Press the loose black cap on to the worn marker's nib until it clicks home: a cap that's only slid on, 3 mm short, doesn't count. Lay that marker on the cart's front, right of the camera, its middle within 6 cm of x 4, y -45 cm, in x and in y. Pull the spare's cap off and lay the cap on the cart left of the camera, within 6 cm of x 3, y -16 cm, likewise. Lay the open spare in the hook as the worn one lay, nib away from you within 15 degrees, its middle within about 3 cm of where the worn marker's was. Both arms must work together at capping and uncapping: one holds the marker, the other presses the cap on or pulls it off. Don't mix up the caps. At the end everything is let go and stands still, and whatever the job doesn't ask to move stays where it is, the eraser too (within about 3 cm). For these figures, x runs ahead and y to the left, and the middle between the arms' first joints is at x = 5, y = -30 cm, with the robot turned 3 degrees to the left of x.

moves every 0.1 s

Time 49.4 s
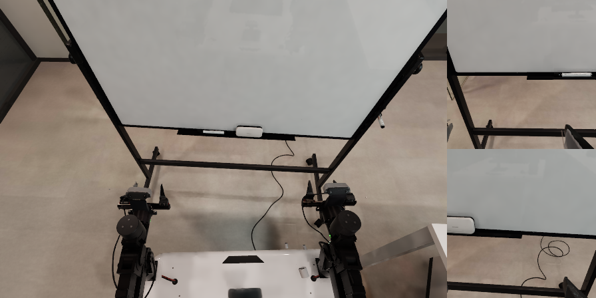C554 R579691352498510599600502501087 L427691352501510600600507499086

R505500504499500500460 L505501506499499497460
R511500507499500500460 L509501512497498494460
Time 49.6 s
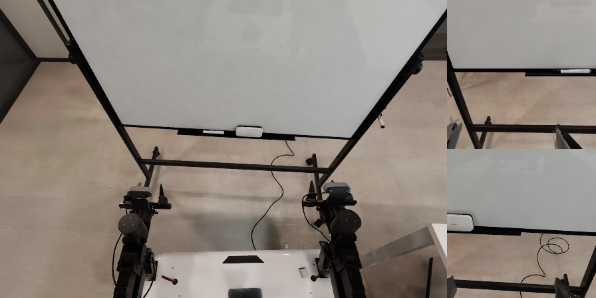C554 R581692353499513599600503500065 L428694353501514599600505498063

R523495516499500500467 L519498526496494487460
R532491524499499499486 L527493538496491481464
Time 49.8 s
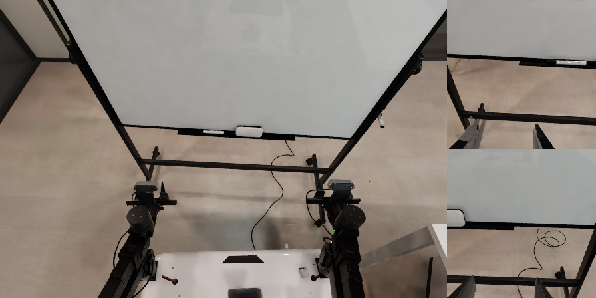C554 R586694356501518598600504498044 L433697358500522597600498500035

R543487532499499498495 L535489550496488475476
R549484538500498497500 L538491556495486470490
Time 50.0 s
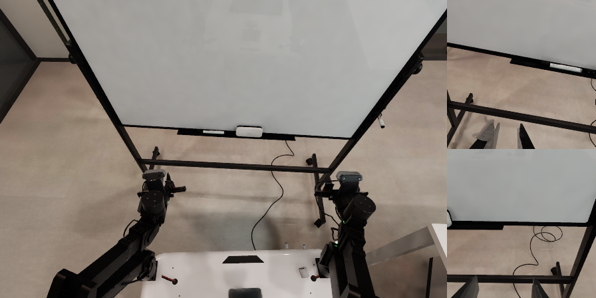C554 R592694360502521598600505497042 L439697365498526596599489505019

R553487540499498497500 L541500557493486469500
R553492539497498497500 L542509555491486469500
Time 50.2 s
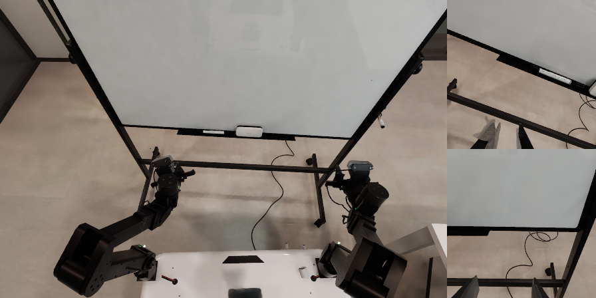C554 R606693371502525597600504496041 L449699379495534594593467516018

R554496538496499497500 L541516554490487471500
R554500537495499498500 L541522552488487472500
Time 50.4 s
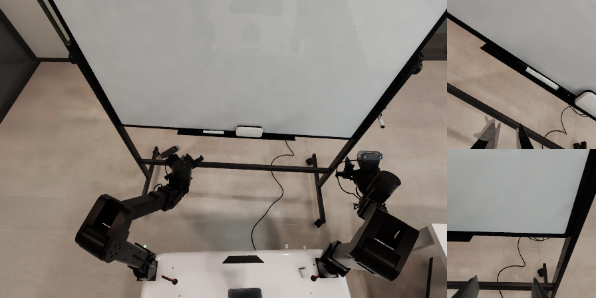C554 R616692379503528596600502496041 L457703390495541591584453525018

R554504536493499499500 L540527550487488472500
R553506535492500500500 L541529549487489472500
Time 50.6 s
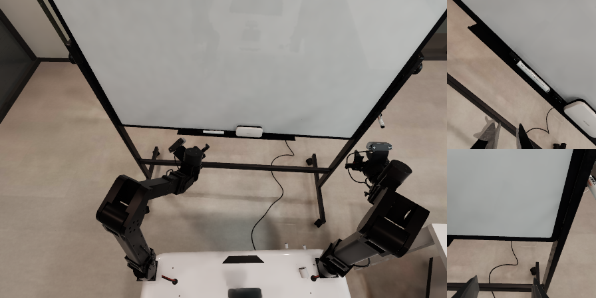C554 R627693387504532595600502495041 L465708401496548588573441536018

R553507535492500500500 L543531548487490472500
R553507535492500501500 L543531548487490473500
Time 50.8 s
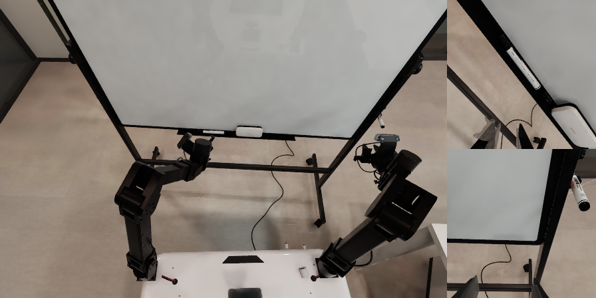C554 R635694393505535593600501494041 L471713408499553585563435542018

R553507533492500501500 L543531548487490473500
R551507532492500501500 L543530548487490473500
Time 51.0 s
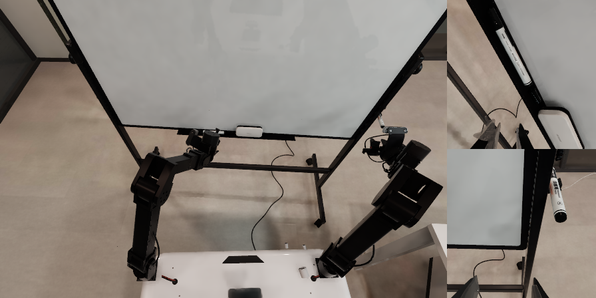C554 R648695402506541591600501494041 L482721421505560580545427552018

R542507527493500501500 L541529548486490474500
R535507521494501501500 L540529546486490474500
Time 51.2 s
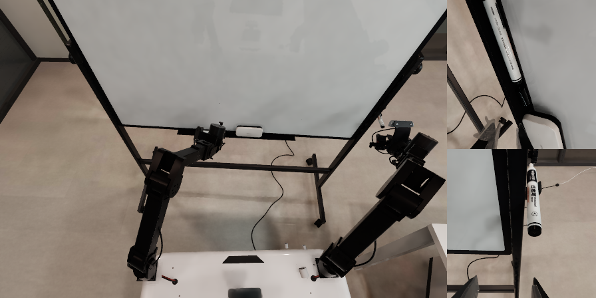C554 R656696408506544589600501493041 L490727431511565575529425560018

R523504514496501501500 L534525539487492478500
R515502508 L529521532489493481500
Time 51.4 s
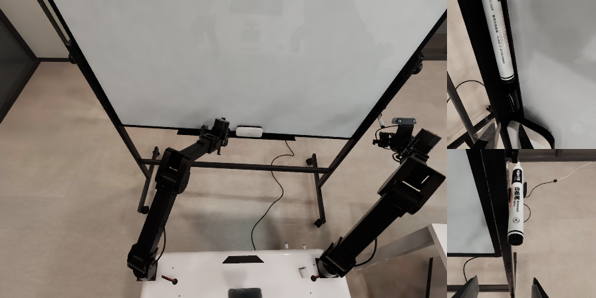C554 R660697411506546588600501492041 L497732439517568571515427566018

R507500503 L519512521492495487500
R503499500 L512507512495496491500
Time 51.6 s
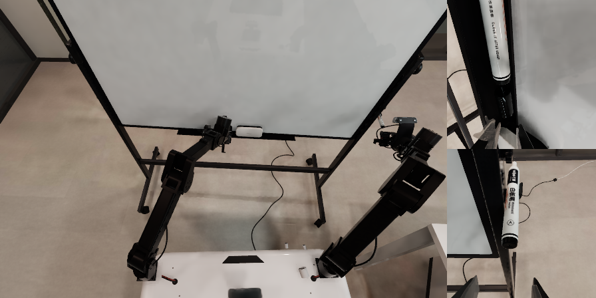C554 R661698411506547588600501492041 L500735442520569569508429570018

R501499499 L505501506497498496500
R501498500 L502497503
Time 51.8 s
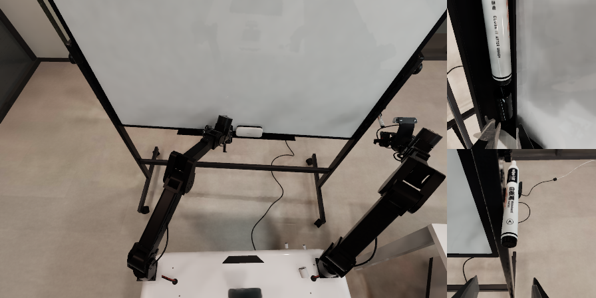C554 R661698411506547588600501492041 L501736443521570568506430571018

R501498500 L500495501
R501498500 L499495501
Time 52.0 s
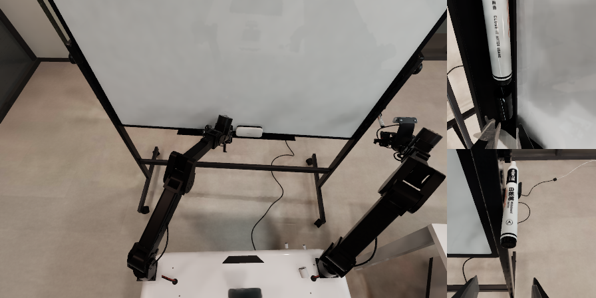C554 R661698411506547588600501492041 L501736443521570568506430571018

R500498499 L499495501
L500495501
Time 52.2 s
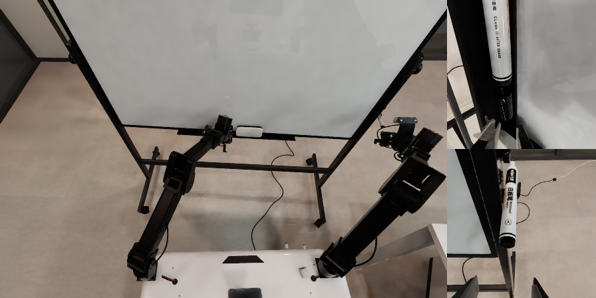C554 R662698411507547588600501492041 L501736443521571568505430571018

L500495501
L500495501
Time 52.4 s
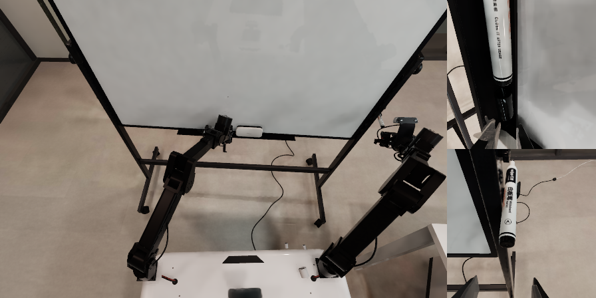C554 R662698411506547588600501492041 L501736443521571568505430571018

L500496501
L500496501
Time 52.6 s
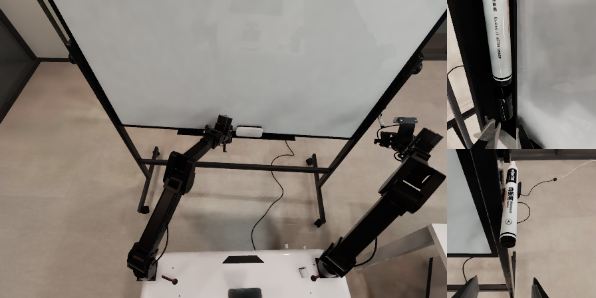C554 R661698411506547588600501492041 L501736443521571568505430571018

L500497501
L500497501
L500497501
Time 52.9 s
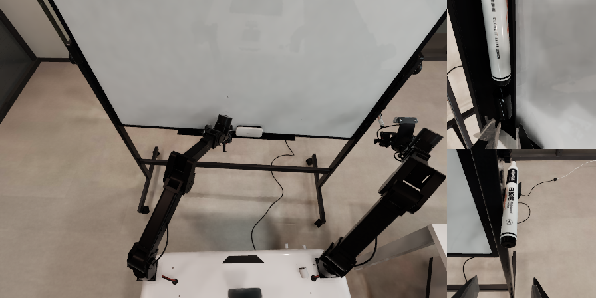C554 R661698411506547588600501493041 L501736443521571568505430571018

L500498500
hold
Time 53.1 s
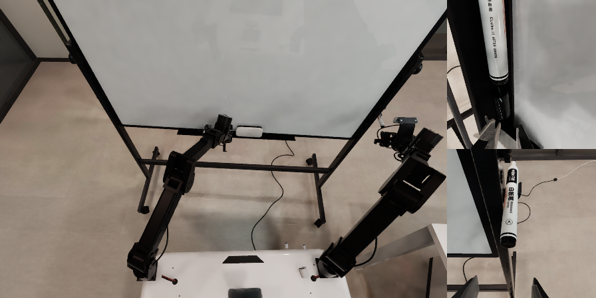C554 R661698411506547588600501493041 L501735443521570568505430571018

hold
hold
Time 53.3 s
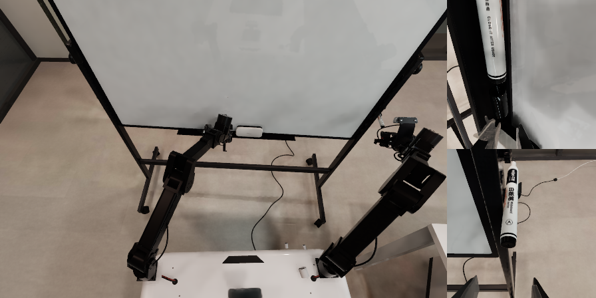C554 R661698411506547588600501493041 L501735443521570568505430571018

hold
hold
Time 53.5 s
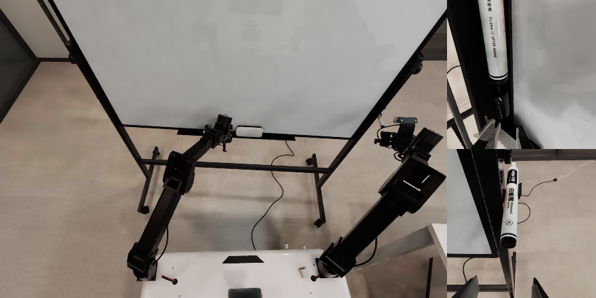C554 R661697411506547588600501493041 L501735443521570568505430571018

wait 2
R501502506 L502505502
R501504512 L502509504
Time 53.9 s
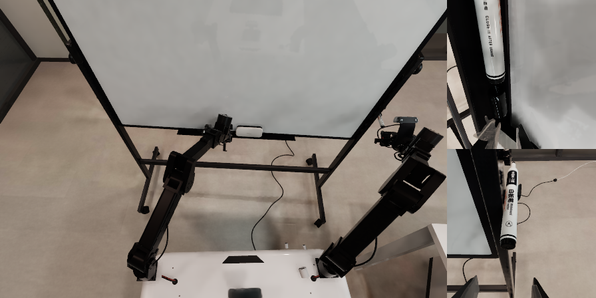C554 R661697411506547588600501493041 L501735444521570568505429571018

R503508524 L503515504
R504513533 L502521501
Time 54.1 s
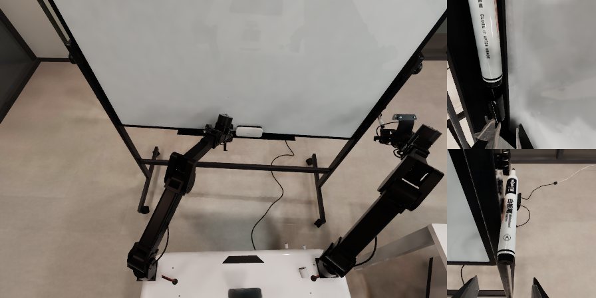C554 R662697415506546589600500494041 L502736445521569569505429570018

R504511532 L501520500
R505507526499503501500 L502518499
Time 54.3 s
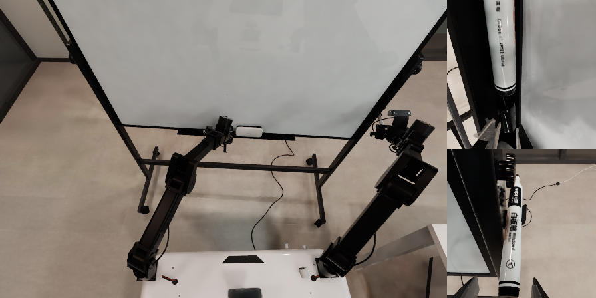C554 R661699423505546589600500495041 L502740445521570568505430571018

R505504518499503501500 L502513502
R506504514499503501500 L502510504
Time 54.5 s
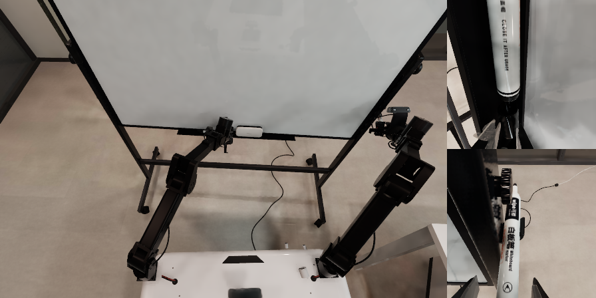C554 R662699427506546589600500494041 L502741446521569569505429570018

R503506508 L502509504
R502506503 L501509503
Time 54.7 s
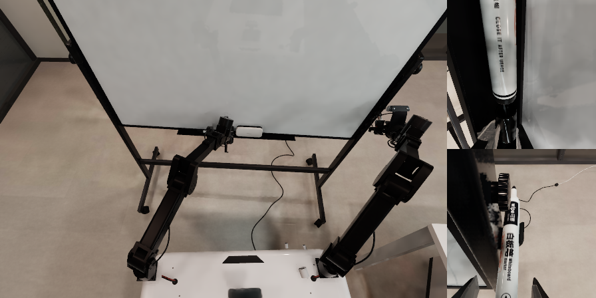C554 R662699428506546589600500493041 L503742447521569569505429570018

R502505501 L500508501
R503505501 L500506500
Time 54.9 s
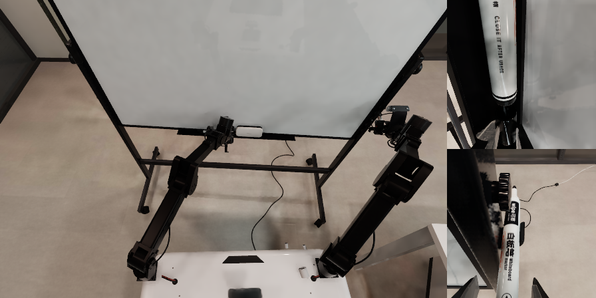C554 R662699428506546588600500493041 L503742447521570568505429571018

R503505501 L499506500
R502504501 L499506500
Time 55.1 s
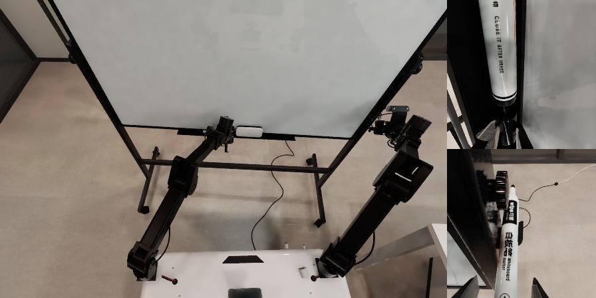C554 R662700428506547588600501493041 L503742447521570568505429571018

R501503500499501500460 L499506500500500500481
R501501501500500500460 L499506500500500500481
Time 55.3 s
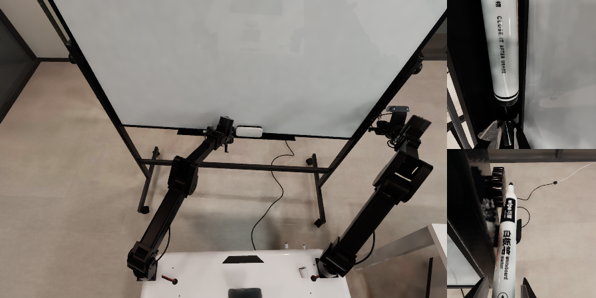C554 R663700428507547588600501492021 L503742447521570568505430571015

R500501501500500500474 L499505501500500500485
R500501500500500500487 L500505501500500500485
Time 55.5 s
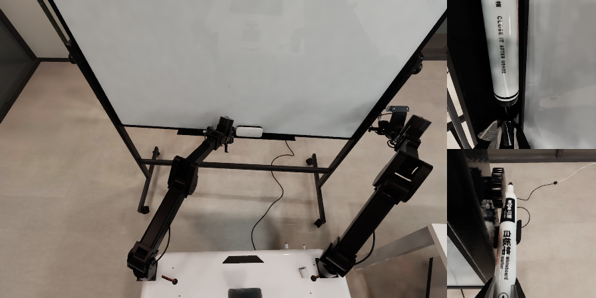C554 R663700428507547588600501492014 L503742447521570568505430571015

R500500500500500500487 L499504501500500500485
R500501500500500500487 L500504501
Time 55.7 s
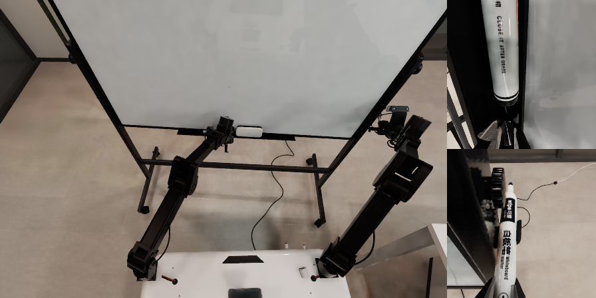C554 R663700428507547588600501492014 L503742447521570568505430571015

L500504501
L499504501
L499504501
L500504501
L500504501
L500504501
L499504501
L500504501
L500504501
L499504501
L499504501
L500504501
L500504501
R501494499 L500498498
R502488499 L500492495
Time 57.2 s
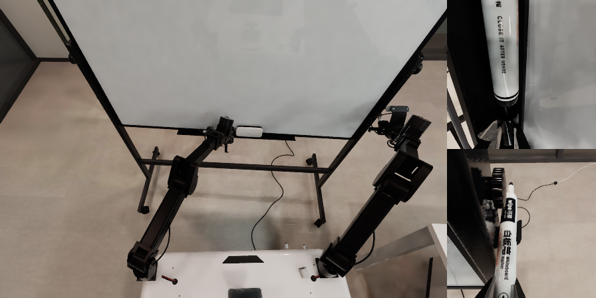C554 R663700428507547588600501492014 L503742447521570568505429571015

R499487479 L500483490
R497486460 L501474486500500501490
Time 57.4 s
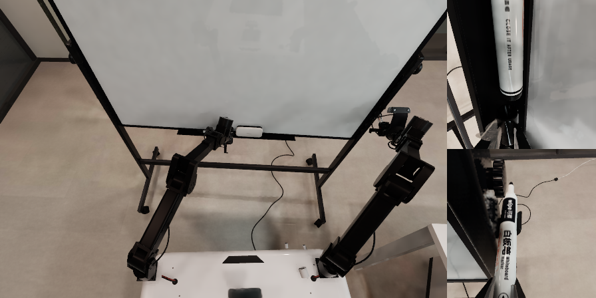C554 R662700423506549587600503491014 L502740444521571567505430572015

R496485442 L502473481507506507490
R495484434502499497490 L503475478513511512490
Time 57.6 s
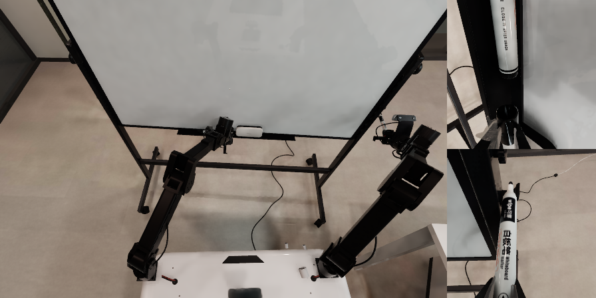C554 R662699411506549587599504491014 L502736440521569569511428569015

R482485440499497497490 L503481474520517518490
R468486451497495497490 L502483473523520522490
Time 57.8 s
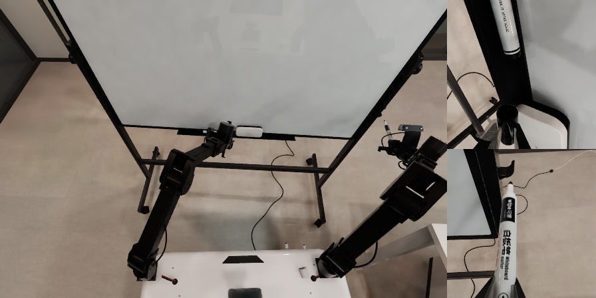C554 R660697398508551586599502490014 L503735434521565573528424559015

R445488467493491499490 L502482473526522524490
R431491477490489501490 L502481473526522524490
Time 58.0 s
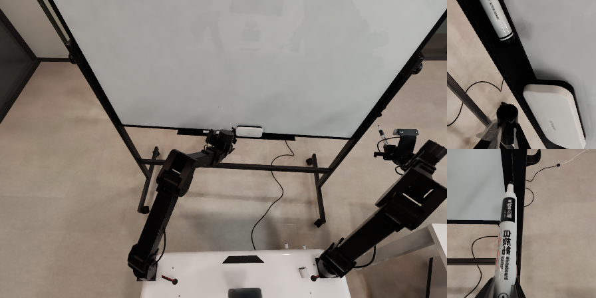C554 R649695392504555584600502495014 L503734428523558578547423543015

R426492480487489501490 L502481473527522525490
R428494479486490501490 L502481473527522525490
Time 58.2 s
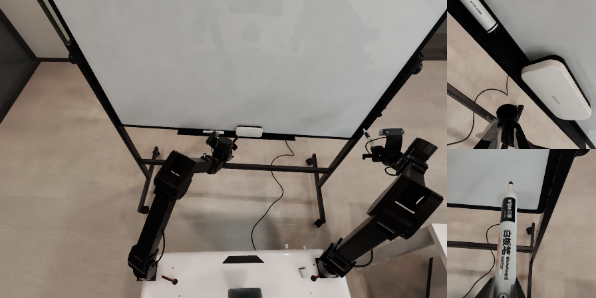C554 R635693388497561579600502502014 L503732422527550582563427524015

R429496477486491501490 L502481471526523525490
R429497476486491501490 L502482471526523524490
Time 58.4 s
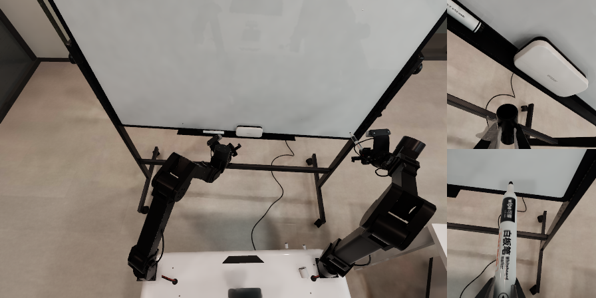C554 R622692384493568573600502508014 L503730416531543585577436504015

R429497475485491502490 L504483470526523524490
R429496475485491502490 L505484469526523524490
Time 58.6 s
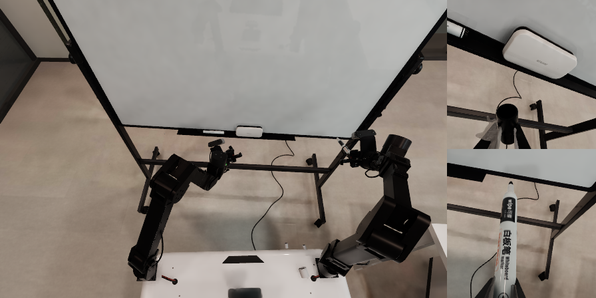C554 R609691379488574567599503514014 L503728410538537585585449484015

R429497474485492502490 L506484468526524524490
R429497474485493502490 L505483468526524524490
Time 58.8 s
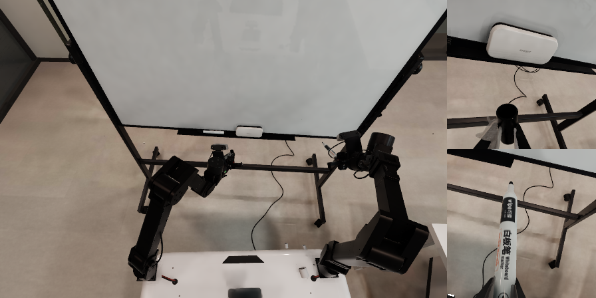C554 R598690376485578561598504519014 L503727406544532584587461470015

R430497474485493503490 L504484467525523524490
R431497473484494503490 L504485467525523524490
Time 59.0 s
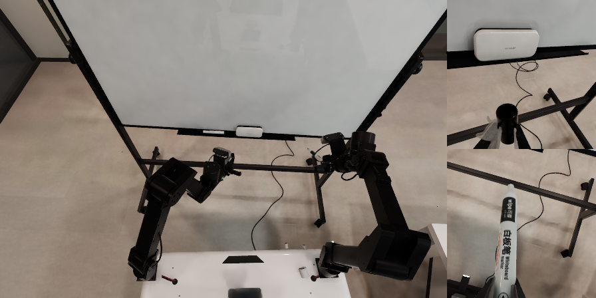C554 R584689371481583552597507524014 L503725400550528582586480453015

R432495474485494502490 L505487466525524524490
R431493474485494502490 L505488465526524525490
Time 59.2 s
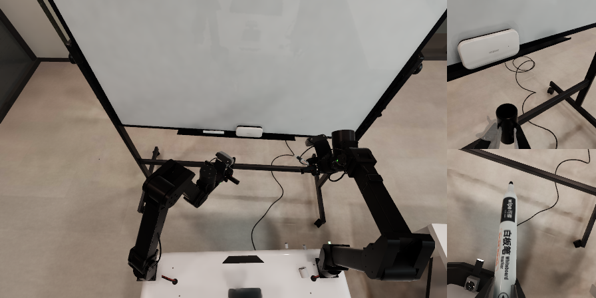C554 R568688365477588541595511530014 L504722392560526576577506437015

R432493474485494502490 L504489465526524524490
R433494474485494502490 L504489465525524524490
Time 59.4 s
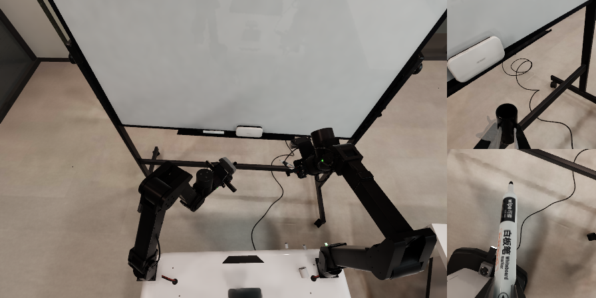C554 R557687361475590534593513534014 L504721388565525572568522430015

R435495474485494501490 L504489465524524524490
R435495475485494501490 L504491465524523524490
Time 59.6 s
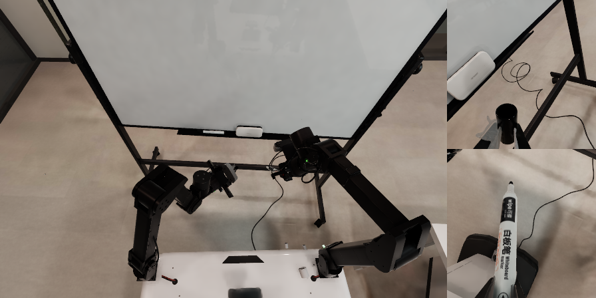C554 R541686355472593522591518538014 L505717380573526564549546426015

R445495478487496501490 L505492467519518520490
R454496480489497500490 L508490470514514516490
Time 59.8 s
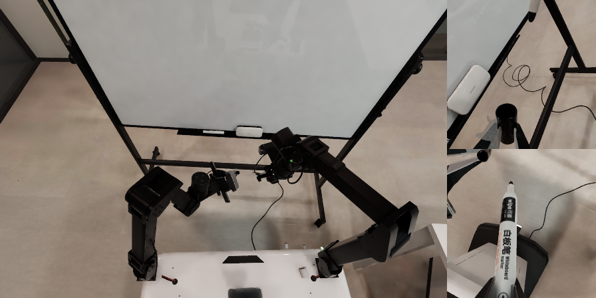C554 R530685351471595514589521540014 L506714375576528559534560427015

R471496486492498500490 L508489479507508509490
R481498490494498500490 L506493486502504504490
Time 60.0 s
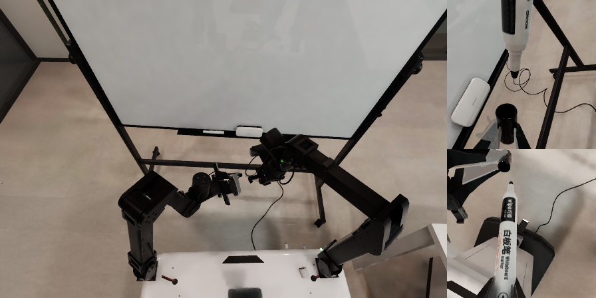C554 R525684349471595510589522541014 L509711371578528556528564429015

R493498493496500500490 L503499492
R498498495 L501502497
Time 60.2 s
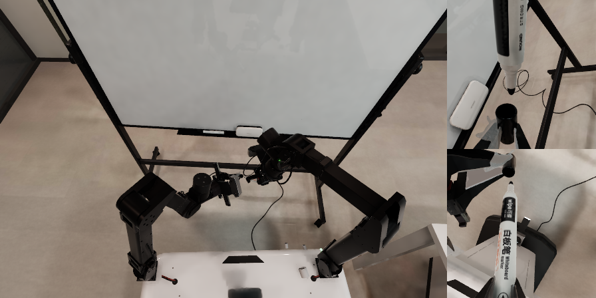C554 R524684349472595509589523540014 L509711370578529555527564428015

R500498496 L499503499
R500498497 L500502499
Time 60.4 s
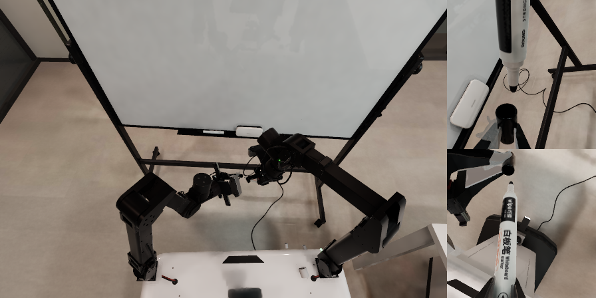C554 R524684349472596509589523540014 L509711370578529556527564428015

R500498497 L500502499
R500498497 L500502499
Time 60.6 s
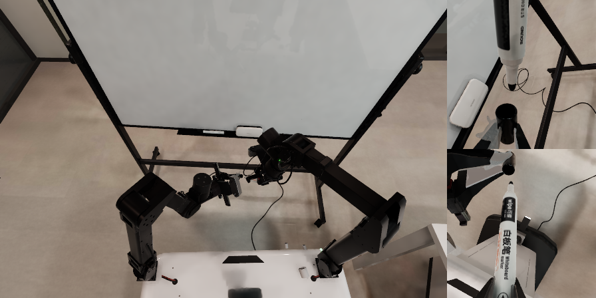C554 R524684348472596508589523540014 L509711370578530555527564428015

R500499497
hold
